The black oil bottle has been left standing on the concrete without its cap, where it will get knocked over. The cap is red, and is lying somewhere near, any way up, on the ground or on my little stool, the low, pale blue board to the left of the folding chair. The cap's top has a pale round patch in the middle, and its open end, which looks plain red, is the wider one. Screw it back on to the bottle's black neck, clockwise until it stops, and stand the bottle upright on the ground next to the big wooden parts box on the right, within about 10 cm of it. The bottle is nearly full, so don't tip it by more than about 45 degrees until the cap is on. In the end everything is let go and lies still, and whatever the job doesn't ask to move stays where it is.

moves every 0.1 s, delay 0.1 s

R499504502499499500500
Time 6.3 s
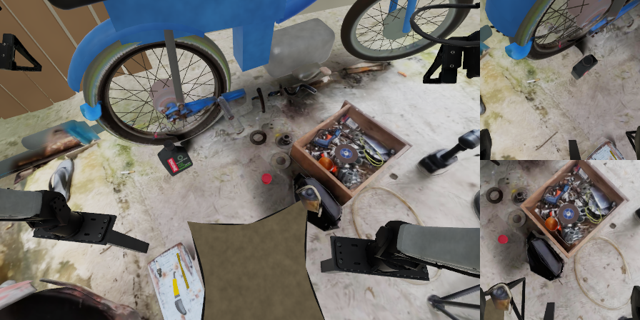C560 R597574331506588548599499489098 L377573356505588548599502487098

R497509505497498501500
R494520511494495501500
R490530516491493502500
R487536518489491502500
R486537517489491502500
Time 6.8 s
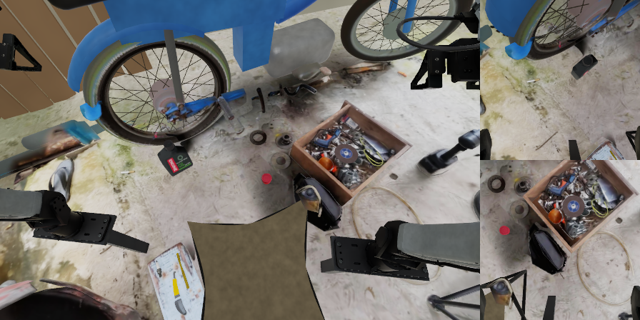C560 R595581334502591541600501494098 L377573356505588548599502487098

R486537517489490502500
R490524511493493501500
R489525510494493501495
R486527511493492501495
R483536513491490501500
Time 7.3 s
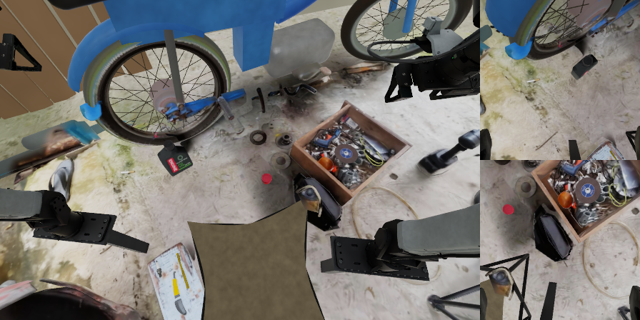C560 R591594340495596528600504504095 L377573356505588548599502487098

R487529510492492501500
R487528508493492501500
R485529509493492500500
R481537510491490501500
R485529507493492501500
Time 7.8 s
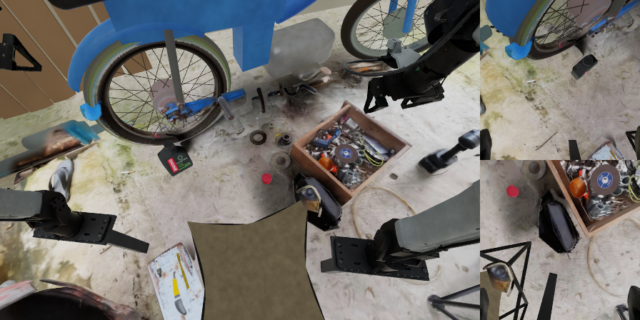C560 R585608344491598516599506514094 L377573356505588548599502487098

R486529506494493500495
R484530507495492500495
R480538507492490500500
R485530504493492500500
R486529504494492500500
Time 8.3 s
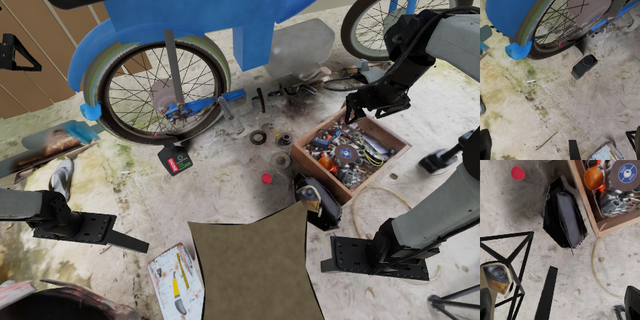C560 R579621347489599505597509524090 L377573356505588548599502487098

R485530506495492500500
R481538506494490500500
R485531502494492500500
R485530501495492500495
R483531504496492500495
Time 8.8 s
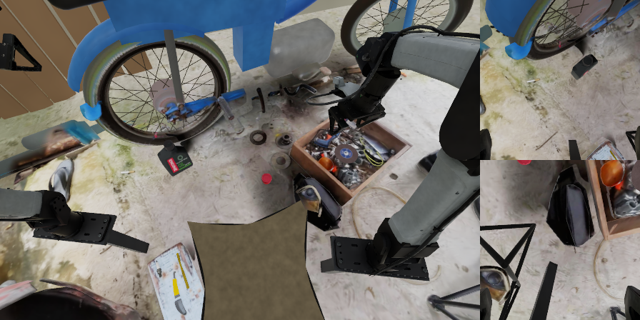C560 R573634349489599496594512533089 L377573356505588548599502487098

R480538504495491500500
R485531500495493500500
R485530500496493500500
R484532502497492500500
R480539502496490500500
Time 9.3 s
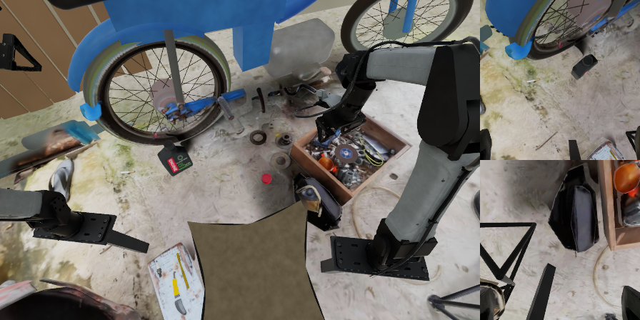C560 R567646351490599491590513541086 L377573356505588548599502487098

R485531499496492500500
R485530500497493500495
R484532503499492500495
R480539502498491500500
R485531499498493500500
